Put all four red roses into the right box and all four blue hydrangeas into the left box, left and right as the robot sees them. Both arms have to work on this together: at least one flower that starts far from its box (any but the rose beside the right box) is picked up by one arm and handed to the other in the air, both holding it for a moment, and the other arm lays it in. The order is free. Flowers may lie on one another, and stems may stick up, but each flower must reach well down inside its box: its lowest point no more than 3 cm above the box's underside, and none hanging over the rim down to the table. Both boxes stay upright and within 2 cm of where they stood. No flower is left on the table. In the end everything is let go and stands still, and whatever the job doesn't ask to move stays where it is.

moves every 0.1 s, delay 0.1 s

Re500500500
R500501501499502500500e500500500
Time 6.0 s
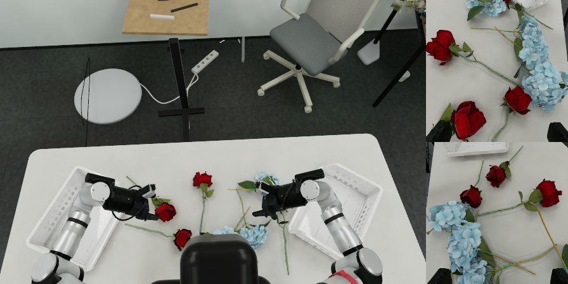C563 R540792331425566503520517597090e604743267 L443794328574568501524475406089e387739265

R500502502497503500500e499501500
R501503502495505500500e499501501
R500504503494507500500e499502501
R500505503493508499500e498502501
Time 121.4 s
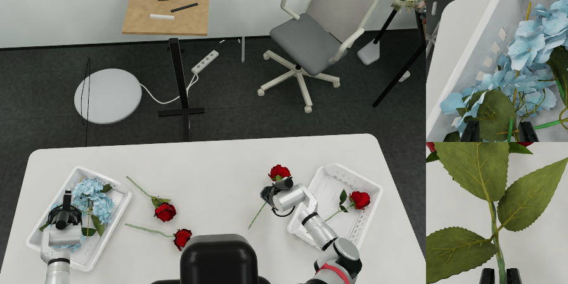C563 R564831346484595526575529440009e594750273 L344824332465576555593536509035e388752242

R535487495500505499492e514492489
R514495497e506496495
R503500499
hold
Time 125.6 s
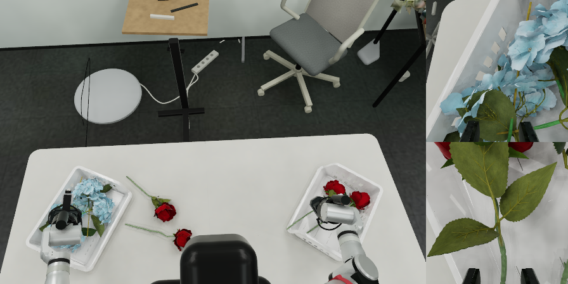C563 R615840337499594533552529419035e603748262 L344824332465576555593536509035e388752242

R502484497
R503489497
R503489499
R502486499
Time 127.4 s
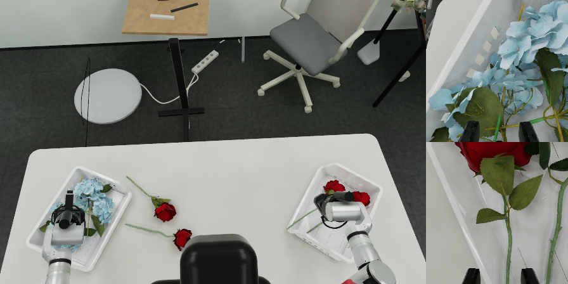C563 R616827336500594533552529419035e610740257 L351824332469579553595529513035e387752240

L536502489497494492500e498499491
L537501487497493492500e498499491
L536500485497493492500e498498491
L533500484498493493500e498498491
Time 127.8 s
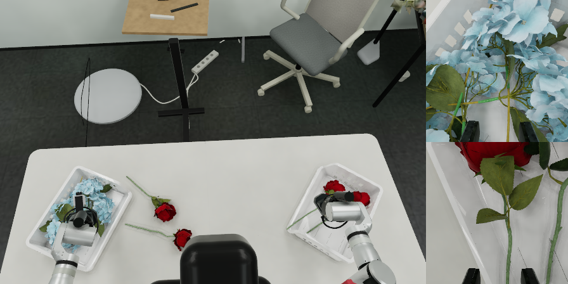C563 R616827336500594533552529419035e610740257 L366824327473584547596517524035e387751237

L528499485498494495500e498499492
L522499488498495497500e499499494
L513499493499497498500e499499497
L505500496e499499498
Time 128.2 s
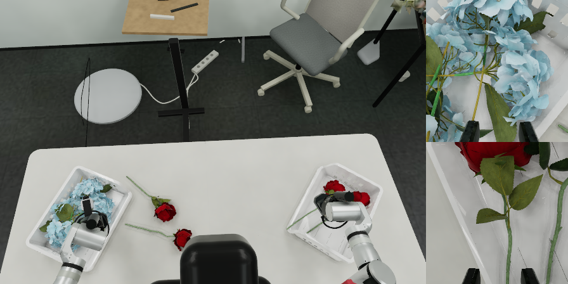C563 R616827336500594533552529419035e610740257 L375824323475586544594512531035e386751234

hold
hold
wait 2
L502502499e501501500
L508506497500497498500e504504500
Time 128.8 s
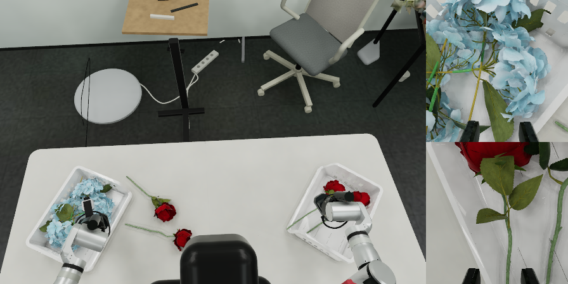C563 R616827336500594533552529419035e610740257 L376824322475586544594512531035e387752234

L516512494500493496500e507509499
L526518492499491494500e511513499
L534520491500489492500e515517499
L541521490500487491500e518519498
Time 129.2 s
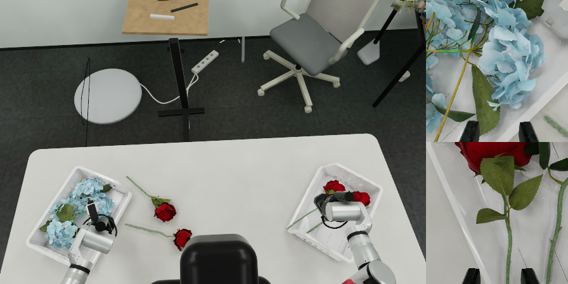C563 R616827336500594533552529419035e610740257 L383830319476588540591506542035e389755234

L546522488500485490500e521520499
L551520489501484489500e523520499
L554517490501483489500e525520499
L556514491502483490500e527520500
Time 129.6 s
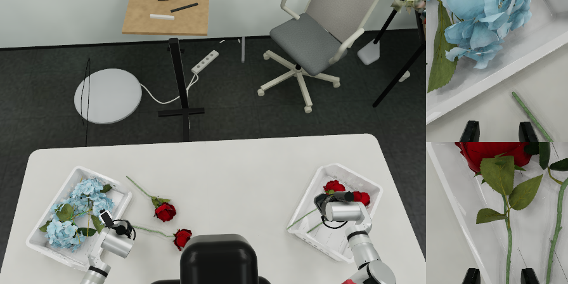C563 R616827336500594533552529419035e610740257 L401838315479591536578493563035e398763233

L557510493502483490500e528518500
L556507493502483490500e527517500
L553502495503484490500e526514500
L549500495503486491500e524512499
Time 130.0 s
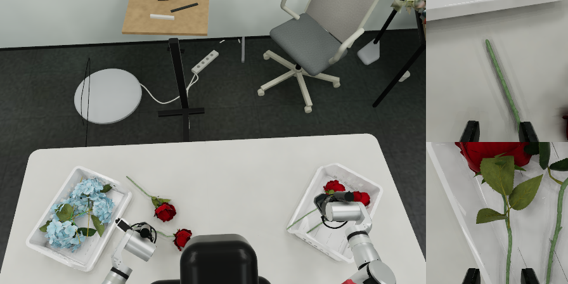C563 R616827336500594533552529419035e610740257 L423842312482592534556481581035e408770233

L542498497503488492500e522510500
L535497498502490494500e519508500
L526497499502492496500e515506501
L517497501501496497500e509503501
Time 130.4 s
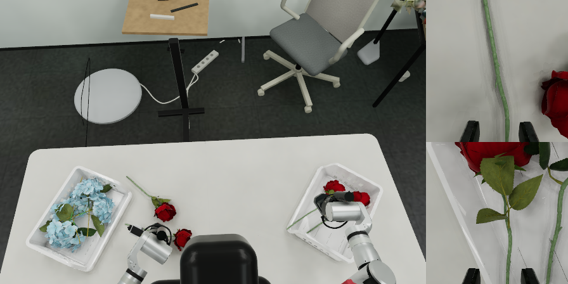C563 R616827336500594533552529419035e610740257 L438842311485593535539473588035e416773233

L507498501e503501501
L502499502
hold
L501499502
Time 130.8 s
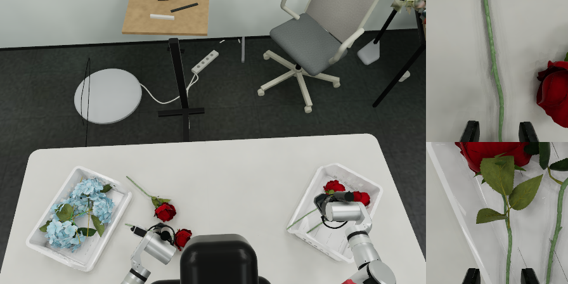C563 R616827336500594533552529419035e610740257 L441841311486593535536472589035e418774234

hold
L500505503
L499511505
L499513507
L499512507
L499511507
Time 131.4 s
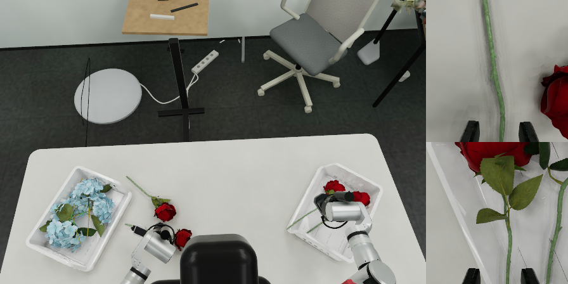C563 R616827336500594533552529419036e610740257 L440846312486593534536472589035e419774235

L500511506
L500507505
L500505504
L501504505
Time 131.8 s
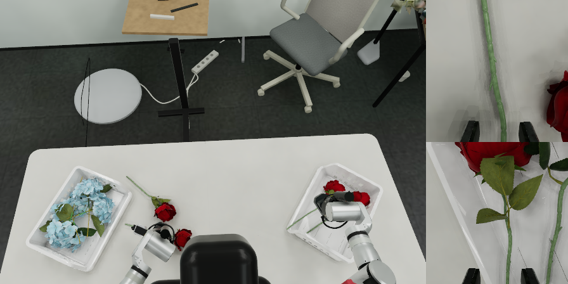C563 R616827336500594533552529419036e610740257 L439850314486593534536473589035e419774237

L501503504
L501502503
L501501502501499500464
L502500502501499500464
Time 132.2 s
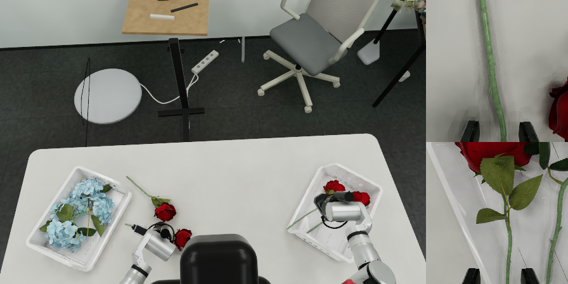C563 R616827336500594533552529419036e610740257 L439851314486593534536472589028e420774237

L502500502501500500479
L501500502500500500494e497499503
L501500501500500499495e496499503
L500499501500501500495
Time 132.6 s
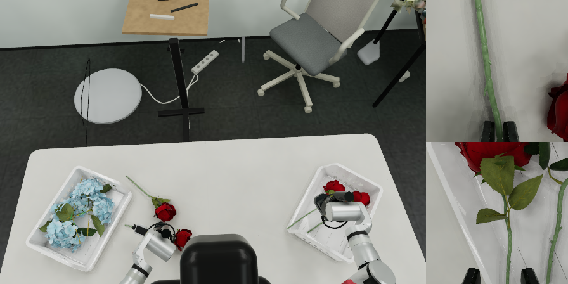C563 R616827336500594533552529419036e610740257 L439851314486593535535472589006e420774238

L500493501
L500488501
L500486501
L499486501
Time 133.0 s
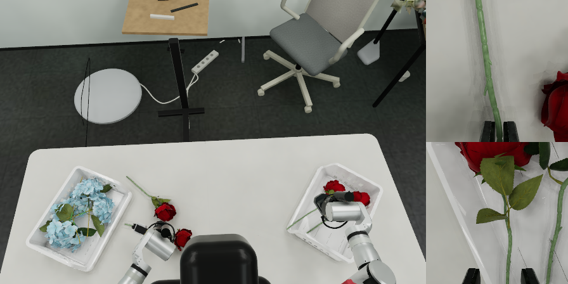C563 R616827336500594533552529419036e610740257 L440847315486593535536472589006e418774238

L500485501
L500486501
L500492501
L499498500
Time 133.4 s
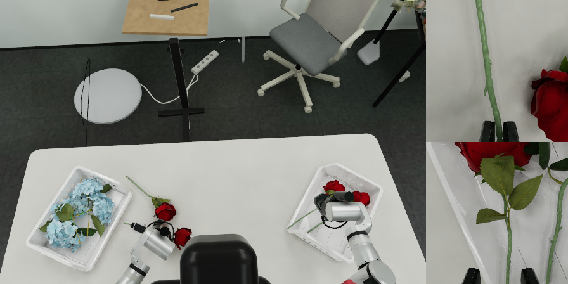C563 R616827336500594533552529419036e610740257 L440842315486593535536472589006e417774237

hold
hold
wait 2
L501498502501501500495e500500501
L505495505501505501495e499499503
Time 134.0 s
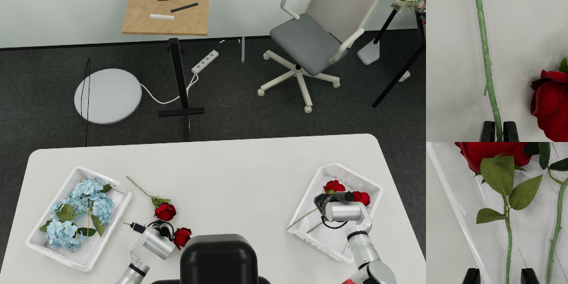C563 R616827336500594533552529419036e610740257 L439842315486593535536472589006e417773238

L510492509502512503495e498499506
L515487513503517504495e497498509
L518484515504522506495e496497511
L522481517505526507495e495496514
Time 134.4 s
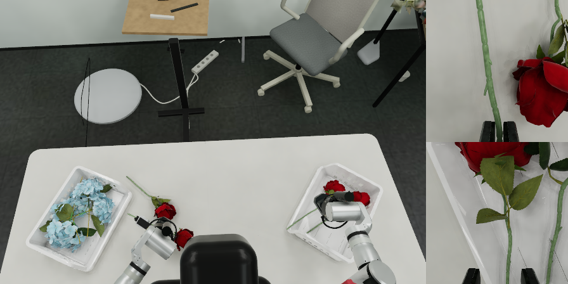C563 R616827336500594533552529419036e610740257 L444838319489591541558473577006e416773240

L525478517506529508495e494495516
L527476516506531510495e494495517
L528476515507533512495e495494519
L529476513507534513495e494493519
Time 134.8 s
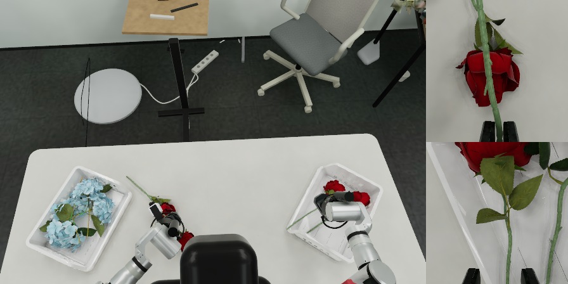C563 R616827336500594533552529419036e610740257 L453830325496587549586478546006e413771246

L528476510508534514495e494492519
L528476507508534514495e493491518
L526478505508534515495e493491518
L524479503508532515495e494491517
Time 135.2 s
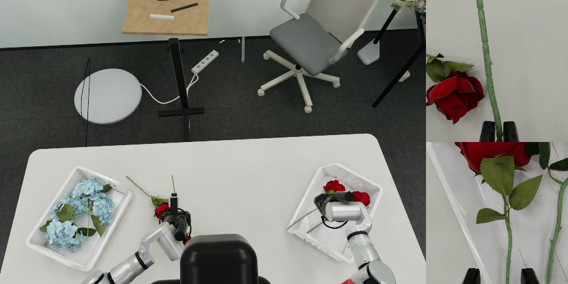C563 R616827336500594533552529419036e610740257 L466820328506581558599500490006e410767254

L521482501508529514495e494491516
L519484499507527513495e494491514
L516486498507524512495e495491513
L514488498506520510495e496492511
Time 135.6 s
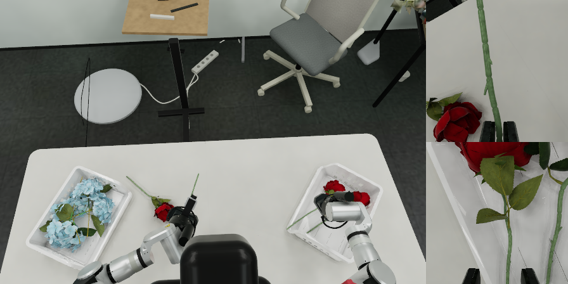C563 R616827336500594533552529419036e610740257 L472814328513578561588520456005e408764259

L510491498505517509495e497494509
L507493499504512507495e498495507
L504496499503507504495e499497504
L502498500501503501495e500499502
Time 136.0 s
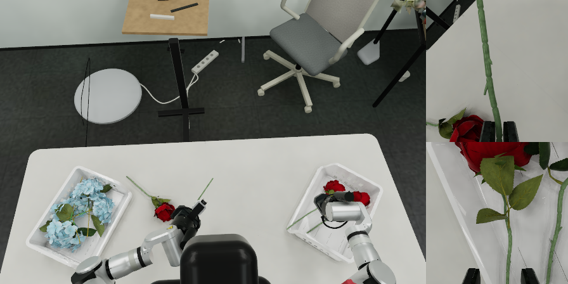C563 R616827336500594533552529419036e610740257 L476811327517576563573532440005e407762262

hold
hold
hold
hold
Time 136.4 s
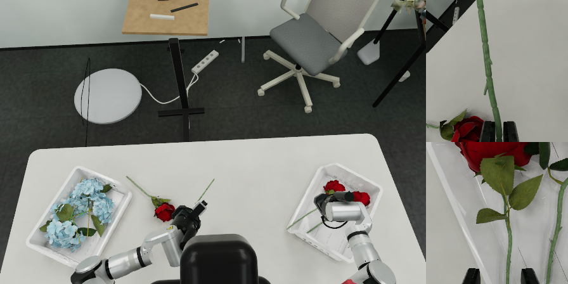C563 R616827336500594533552529419036e609741258 L476811327518576563572533439005e407762262

R482500506500498503500e497503504
R434498522500493509500e489512514
R372489539501485515500e476522529
R325469545502478517500e463526542
R386473528503485511500e474516529
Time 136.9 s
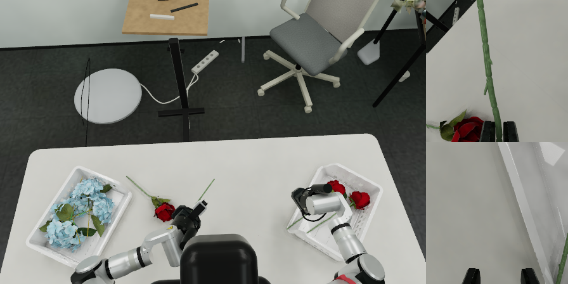C563 R572822345479593529559536428036e602746266 L476810327518576563572533439005e407762262

R381457521505482510500e469512532
R353438509505478508500e456510543
R385447509507482508500e466506533
R410449498508484505500e468501528
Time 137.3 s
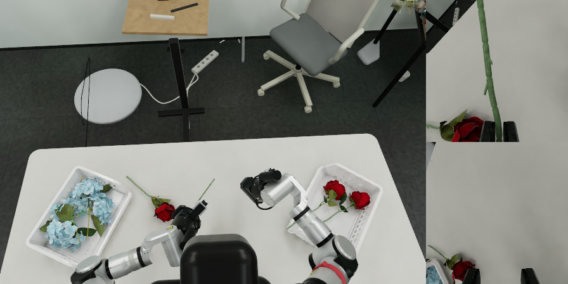C563 R529805348463589528569546444036e589750278 L476810327518576563572533439005e407762262

R413448488507485502500e465499528
R422450489508486504500e468498524
R469478495504494501500e486498510
R493496498
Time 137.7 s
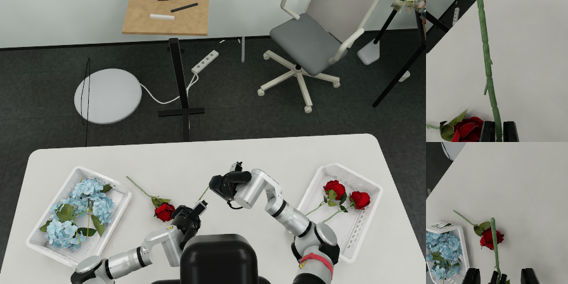C563 R501788344454585528575553461036e578750286 L476810327518576563572533439005e407762262

hold
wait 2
R496505502
R494510504
R494511505
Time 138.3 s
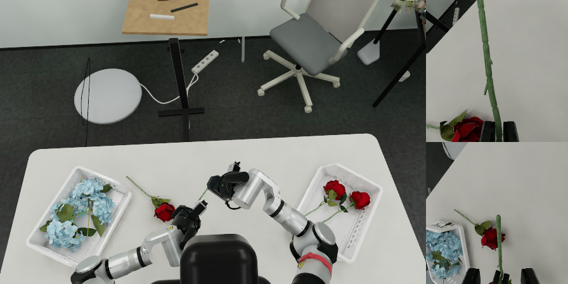C563 R499790344455585528575553462036e576751287 L476810327518576563572533439005e407762262

R494510505
R494510504
R494509504
R495508503
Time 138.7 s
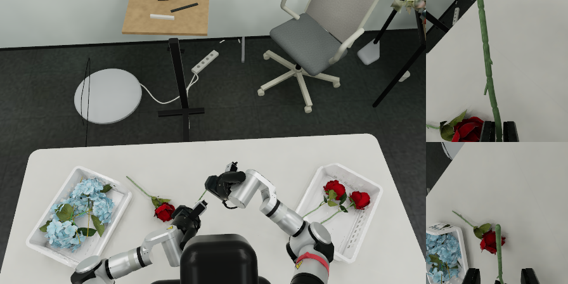C563 R497793346455585528575553462036e574752287 L476810327518576563572533439005e407762262

R495506503
R496506503
R496506503
R496506503
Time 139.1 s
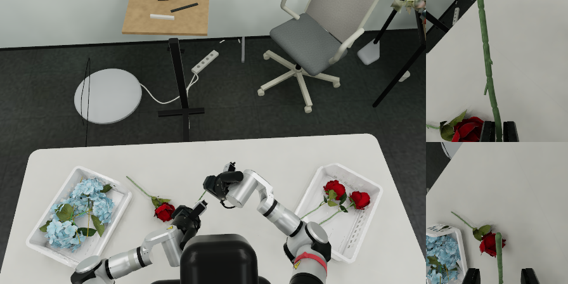C563 R496796347455585528575553462036e572752287 L476810327518576563572533439005e407762262

R497505502
R497504502
R498503502
R497503502
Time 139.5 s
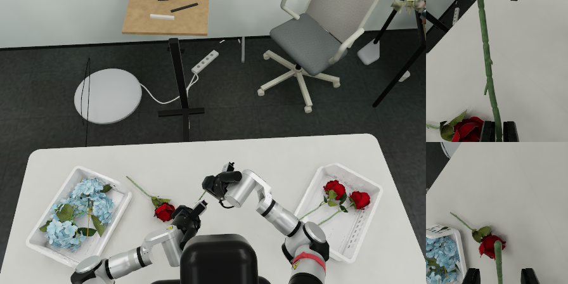C563 R495798348455585528575553462036e571753287 L476810327518576563572533439005e407762262

R497503502
R497503502
R498503502
R498503502
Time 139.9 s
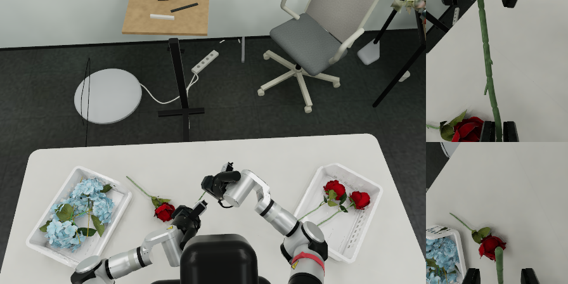C563 R494799348455585528575553462036e570753287 L476810327518576563572533439005e407762262

R498504502
R497504502
R497504502
R497503502
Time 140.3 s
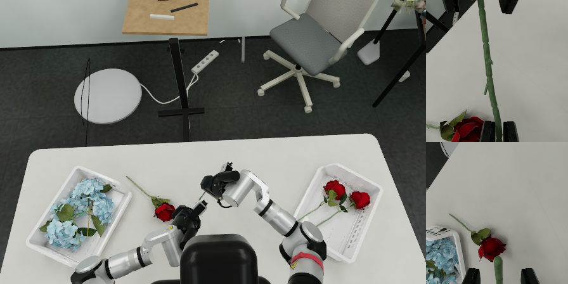C563 R493801349455585528575553462036e569754287 L476810327518576563572533439005e407762262

R498502502
R499501501500500500465
R499500501500500500465
R499500500500500500479
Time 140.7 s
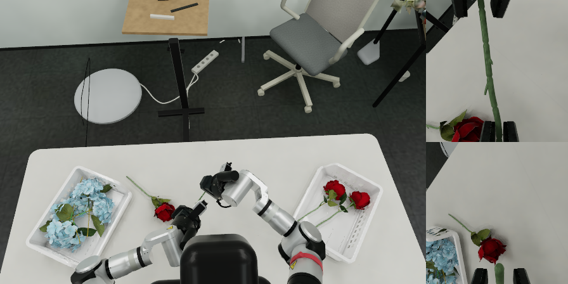C563 R493802349455585528575553461014e568754287 L476810327518576563572533439005e407762262

hold
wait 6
L501500500500500500531
L500500500500500500531
L500500500500500500522
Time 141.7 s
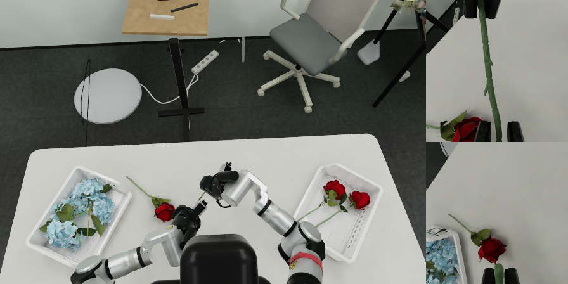C563 R492802349455585528575553462005e568754287 L476810327518576563572533439031e407762262

hold
hold
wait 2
L499495496
L498491492
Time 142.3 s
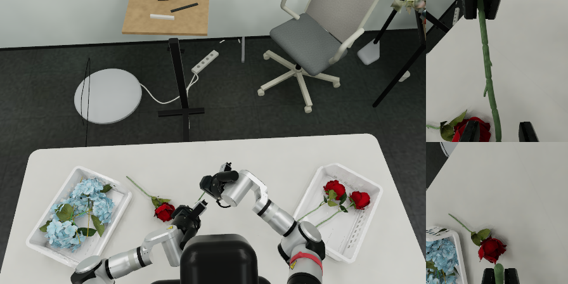C563 R492802349455585528575553462005e568754287 L477810327518576563572533439035e406762262

L496490491
L495491492
L496491492
L496490491
